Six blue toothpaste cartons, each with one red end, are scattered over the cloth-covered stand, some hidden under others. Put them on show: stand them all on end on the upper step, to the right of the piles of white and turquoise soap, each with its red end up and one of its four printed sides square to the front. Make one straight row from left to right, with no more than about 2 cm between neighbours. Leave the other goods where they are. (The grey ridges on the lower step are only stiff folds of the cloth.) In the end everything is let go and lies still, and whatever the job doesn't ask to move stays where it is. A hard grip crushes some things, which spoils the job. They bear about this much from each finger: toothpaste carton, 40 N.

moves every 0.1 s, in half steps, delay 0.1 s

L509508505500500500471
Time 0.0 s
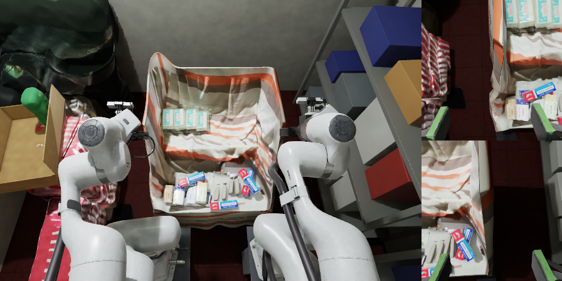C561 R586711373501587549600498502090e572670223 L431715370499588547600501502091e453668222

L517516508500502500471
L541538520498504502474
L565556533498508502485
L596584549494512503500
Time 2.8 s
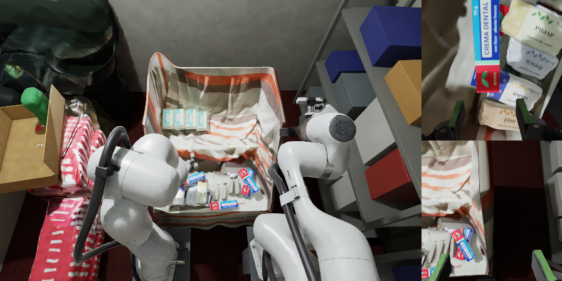C561 R586711373501587549600498502090e572670223 L468807361511599502536498407062e459646304

L503500508
L505502505
L503502504
hold
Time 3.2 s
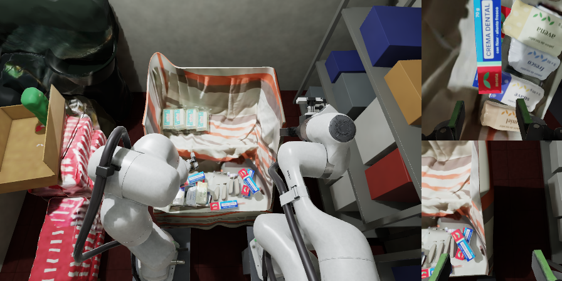C561 R586711373501587549600498502090e572670223 L468807361511599503535499406062e459646305

hold
hold
hold
hold
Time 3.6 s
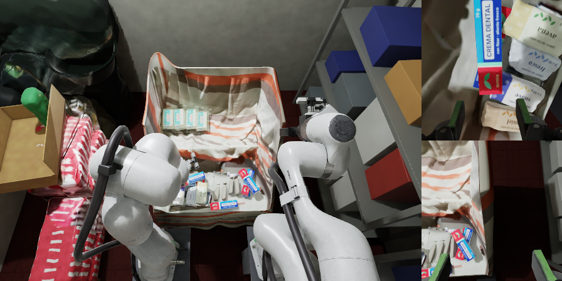C561 R586711373501587549600498502090e572670223 L468807362510599503535499406062e460646305

hold
L502510500
L502522500502500498500
L506546501505500493500
L505570503507502491500
L501576508505502493500e556554595
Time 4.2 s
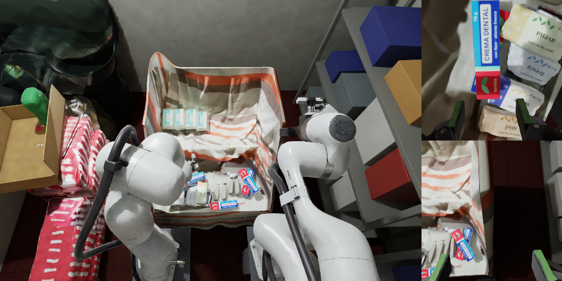C561 R586711373501587549600498502090e572670223 L470809361513599505535500406062e463648308

L500576514e550556594
L502570516
L503560518
L504552518
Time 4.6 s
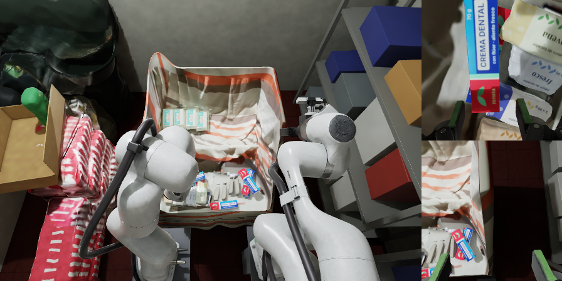C561 R586711373501587549600498502090e572670223 L470818360514599507535502406062e470654318

L506546515
L504536514
L504528512
L504518512
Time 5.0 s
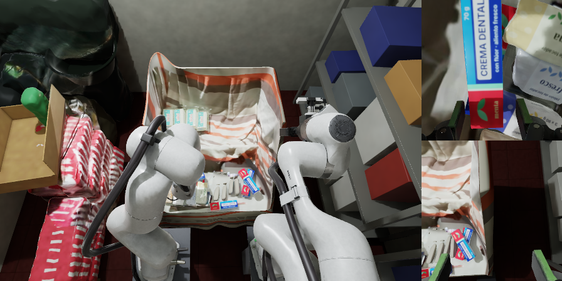C561 R586711373501587549600498502090e572670223 L471825361514599507534502406062e475659324

L502512512
L501506510e510506501
L501502508e510502497
L501500506501500496460
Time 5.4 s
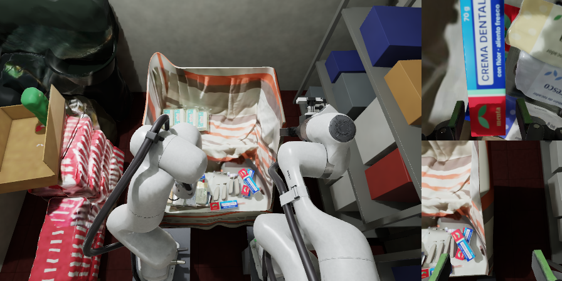C561 R586711373501587549600498502090e572670223 L471827362514599506534501406062e476661326

L503500506501500496460
L503498504501498496460
L499498504500498498460
L499498504500500498463
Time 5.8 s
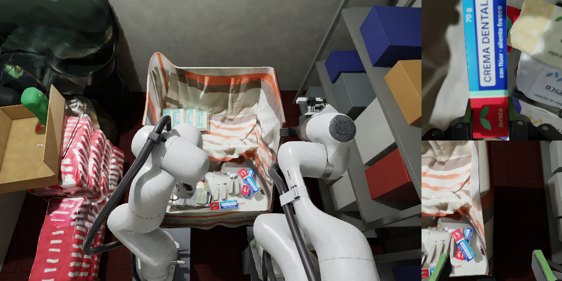C561 R586711373501587549600498502090e572670223 L471827362515599507534501406033e477661325

L500500502500500500471
L498490502500500500471e506494487
L498482500500500500471e501486480
L498462498
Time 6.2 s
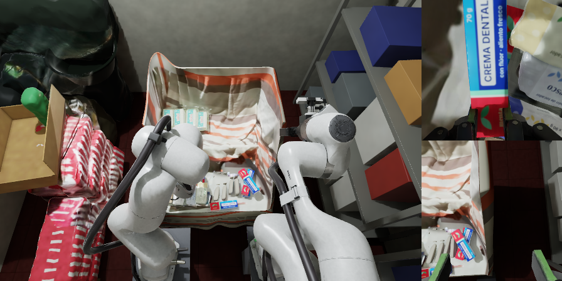C561 R586711373501587549600498502090e572670223 L471827363515599507535502406029e477661325

L499442492
L498424488
L496410486
L498414484
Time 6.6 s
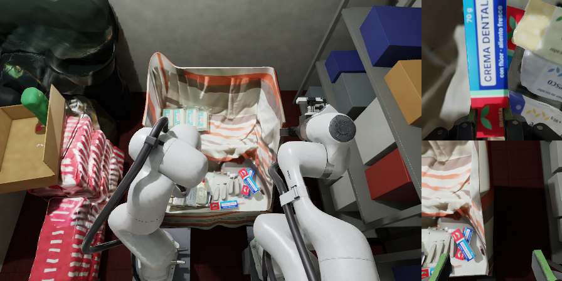C561 R586711373501587549600498502090e572670223 L470822364515599506533501406029e475658322

L498424484
L500442484
L500458484
L500470486
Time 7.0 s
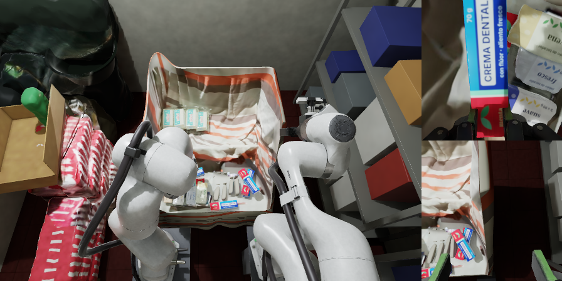C561 R586711373501587549600498502090e572670223 L470814363516599506534500406029e469652314

L499480490
L497484492
L497486494
L497486496
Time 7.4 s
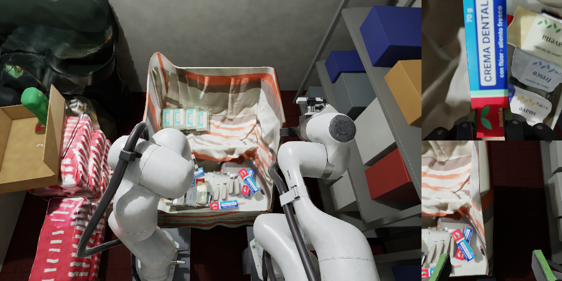C561 R586711373501587549600498502090e572670223 L470813362516598506534500406029e467650312

L499486496
L502488498
L502492498
hold
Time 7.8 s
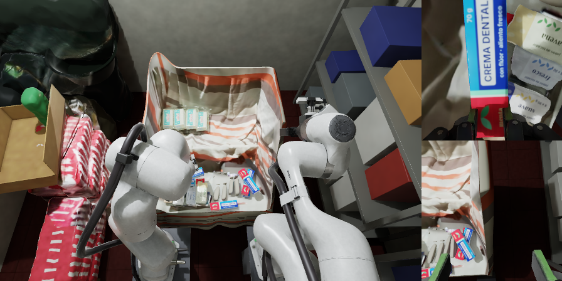C561 R586711373501587549600498502090e572670223 L470811362515599507535501406029e466649310

hold
hold
L500504502
L500504502
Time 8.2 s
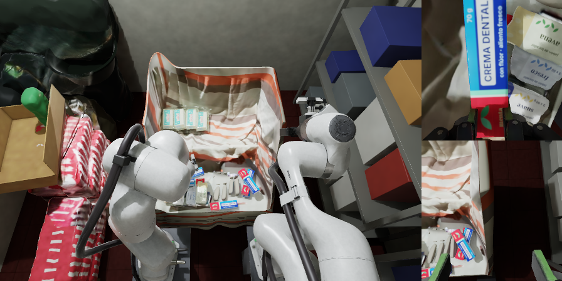C561 R586711373501587549600498502090e572670223 L470811362515599507535501406029e465649310

L500504502
L498504502
L498504502
L498504502
L498504502
L498504502
L498504502
L498504502
L498502502
L501502504
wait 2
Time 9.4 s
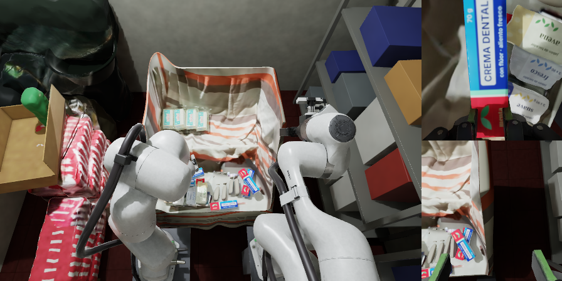C561 R586711373501587549600498502090e572670223 L470811362515599507535501406029e466649310

hold
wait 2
L502492502
L506488503
L517472508500498498490
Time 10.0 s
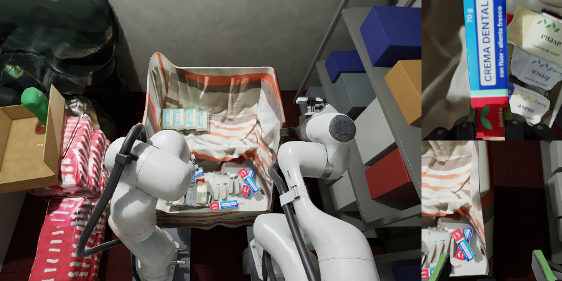C561 R586711373501587549600498502090e572670223 L470811362515599507535501406029e466649310

L528456510499496496490
L556428522498484488490
L579408527497472482490
L610394535494460473490
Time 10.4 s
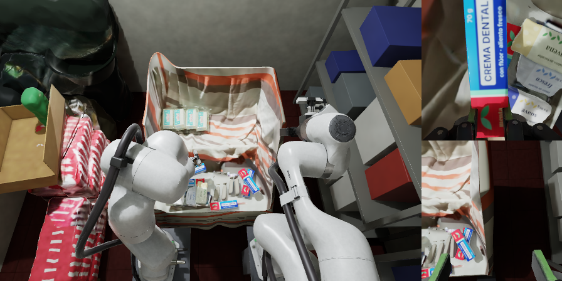C561 R586711373501587549600498502090e572670223 L474807367514599507539501408029e463648307

L631390538489452467490
L644396548485446462490
L652406559481444462490
L655420569476442461490
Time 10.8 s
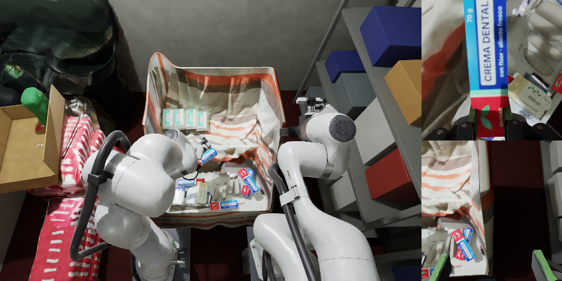C561 R586711373501587549600498502090e572670223 L492792376526596509560491421029e457645300

L660430576472440461490
L661442582466436460490
L660454589462434459490
L655464595458434457490
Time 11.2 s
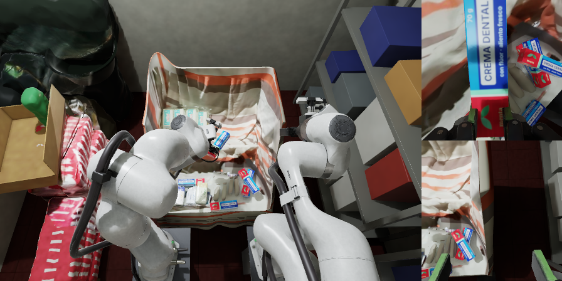C561 R586711373501587549600498502090e572670223 L514780387542590509578469446029e460645301

L653470600453432456490
L645474601447432455490
L640476602443430454490
L623478600439432452490
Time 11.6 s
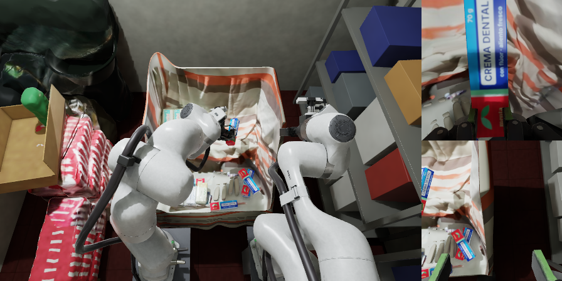C561 R586711373501587549600498502090e572670223 L535774400559581508581443486029e469650310

L611480598434432449490
L592482594428436448490
L579484590424438446490
L566486584422442446490e512560583
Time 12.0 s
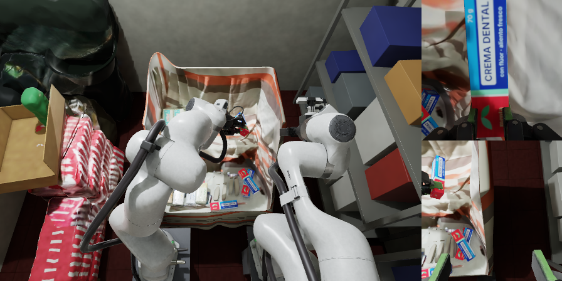C561 R586711373501587549600498502090e572670223 L550772413574567506561429535029e476657320

L558488579420446447490e504560582
L549490574416452447490
L542490571414456446490
L536494568412462448490
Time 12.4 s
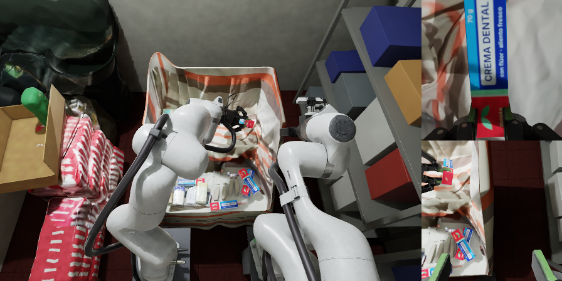C561 R586711373501587549600498502090e572670223 L557772423587548506527442577029e477665331

L532498566412468448490
L529502563416476451490
L527506563419480453490
L534518566445488467490
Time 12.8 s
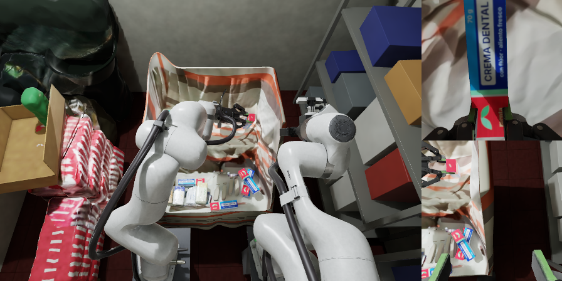C561 R586711373501587549600498502090e572670223 L560774430596529504501480598029e476675341

L542530567469494478490
L544528554488498488490
L542524539497500490490
L532512526501502492490
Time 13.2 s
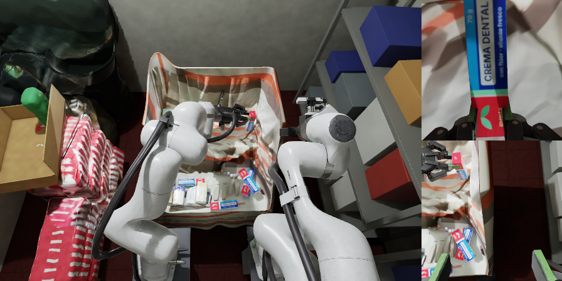C561 R586711373501587549600498502090e572670223 L564780437598521504496500600029e476686348

L523502519501500494490
L516492514503500494490
L512492510
L509492507
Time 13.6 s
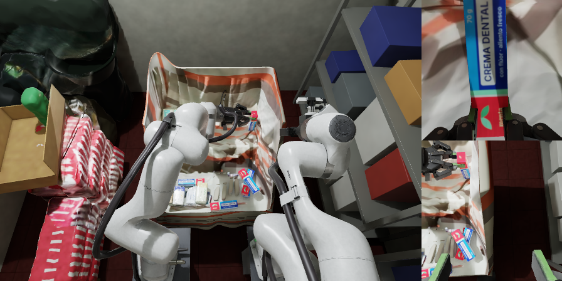C561 R586711373501587549600498502090e572670223 L566782439598519504496500600029e477690350

L509492507
L509492507
L509492507
L507492505
L506492501
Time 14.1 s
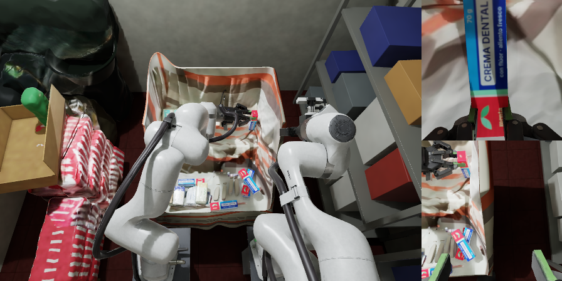C561 R586711373501587549600498502090e572670223 L566782440598518505495500600029e477691350

L504494499
L502496498
hold
hold
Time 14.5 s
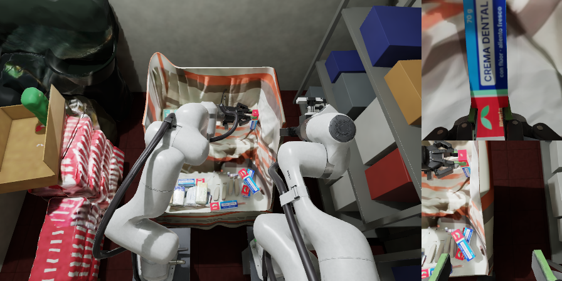C561 R586711373501587549600498502090e572670223 L567781440598517505495500600029e477691350

hold
hold
hold
hold
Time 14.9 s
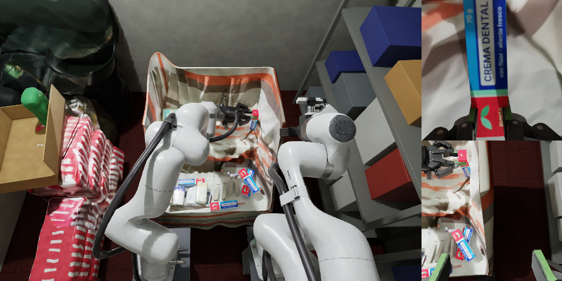C561 R586711373501587549600498502090e572670223 L567781440598517504496499600029e477691350

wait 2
L500506498
L500512498
L500514498
L500514498
L500510500
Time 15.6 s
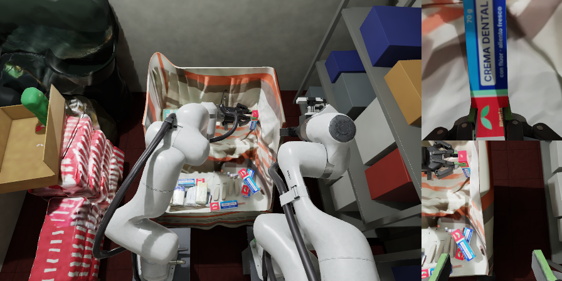C561 R586711373501587549600498502090e572670223 L567782440598517505496499600029e478692351

L500508500
L500508500498500502530
L500508500498500502530
L498506500498500502530
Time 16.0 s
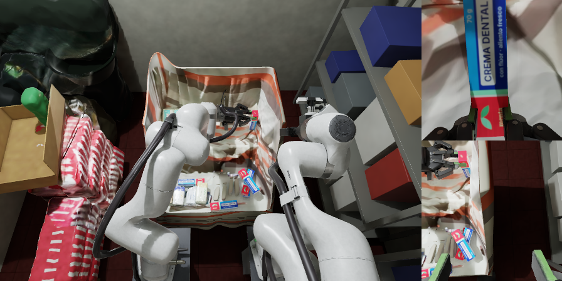C561 R586711373501587549600498502090e572670223 L567782440598517505496499600033e478692351

L498504500498500502521
L496498501500500502511
L494492499
L484476498
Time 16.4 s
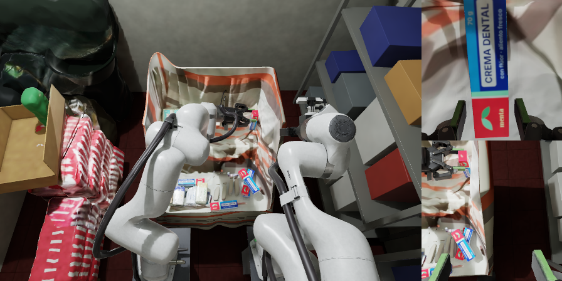C561 R586711373501587549600498502090e572670223 L567782440598517505495499600059e478692351

L475458495
L453416480
L434382463
L422378418507514521500
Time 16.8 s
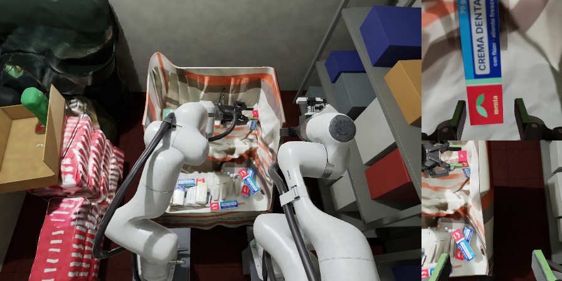C561 R586711373501587549600498502090e572670223 L564778441598517505495497600059e477688349

L416386377516526542500
L428426349525540561500
L443464336530546572500
L459508336533552578500
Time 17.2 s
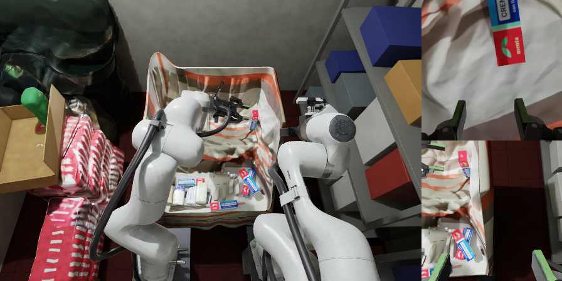C561 R586711373501587549600498502090e572670223 L555764429594534493512486598059e473672339

L468538343533558578500
L471568351530562572500
L468588359528564569500
L469608365523562561500
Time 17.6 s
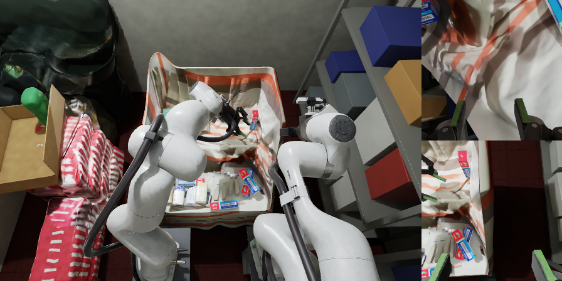C561 R586711373501587549600498502090e572670223 L552770406569568475549481585059e476661326

L470620371520558558500
L476626384517552548500e536508485
L482632400514546542500e542522498
L492622426510532531500
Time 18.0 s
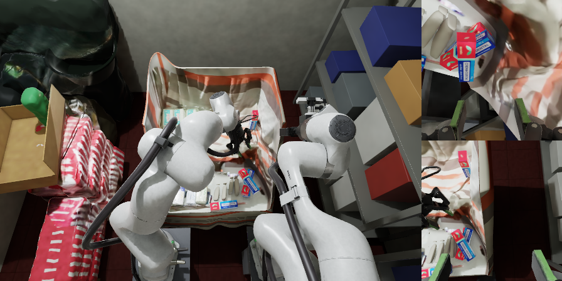C561 R586711373501587549600498502090e572670223 L550788385538585464577492563059e482661322

L497610448507522523500
L500580472506512515500
L500556486505506509500
L500528500505504505500
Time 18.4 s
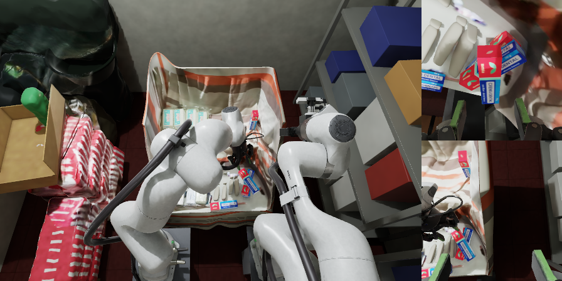C561 R586711373501587549600498502090e572670223 L550804375525589462584499554059e488666323

L501510506506502503500
L501500510506502501500
L503496510506502501500
L503496508506502501500
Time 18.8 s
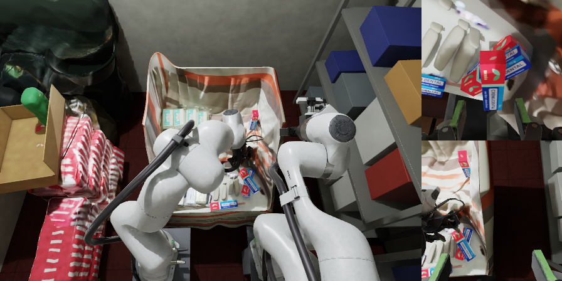C561 R586711373501587549600498502090e572670223 L549807375524589462585500553059e489667324

L503496508506502501500
L501496506
L501496504
L498494502
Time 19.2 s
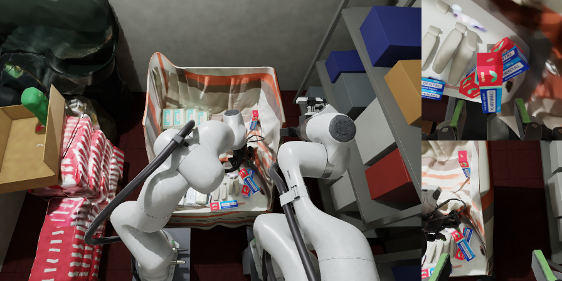C561 R586711373501587549600498502090e572670223 L550807376523590464585499552059e489667324

L498494502
L498494500
L498496500
L500496498
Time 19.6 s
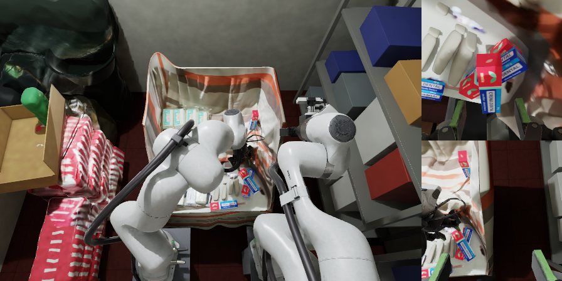C561 R586711373501587549600498502090e572670223 L550807376523591464585499552059e489667324

L499498496
L499500496
L497500496
L497500496
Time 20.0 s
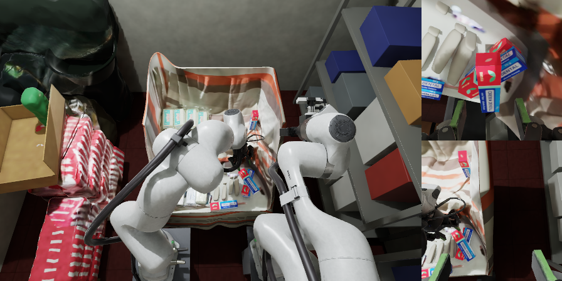C561 R586711373501587549600498502090e572670223 L550806376523590464585499553059e489667324

L497500496
L497500496
L497500496
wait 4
L503510495
L507522491498502502500
L514546482
L519570475497502506500
L521578477
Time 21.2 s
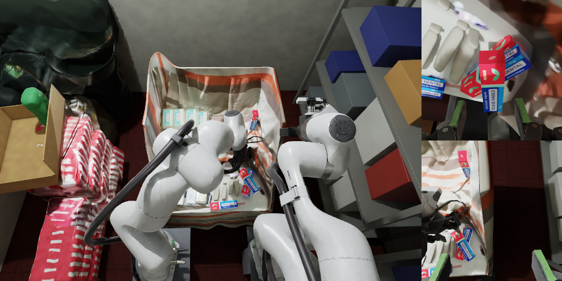C561 R586711373501587549600498502090e572670223 L550808373522590463585500552059e489667324

L522580485
L523572493
L526562498
L527554502
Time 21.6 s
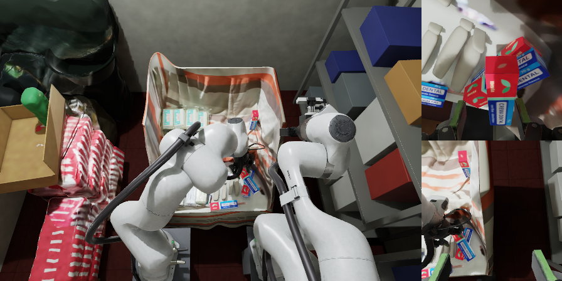C561 R586711373501587549600498502090e572670223 L550816369519590461586504551059e493671326

L529552502
L529546504
L527542506
L523538505
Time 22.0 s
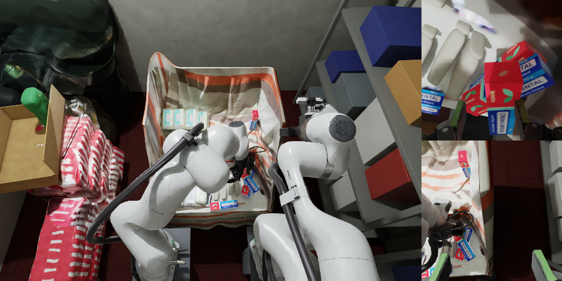C561 R586711373501587549600498502090e572670223 L552820367518590462586504551059e494673327

L521538503
L519536503
L517534504
L517536504502498498460
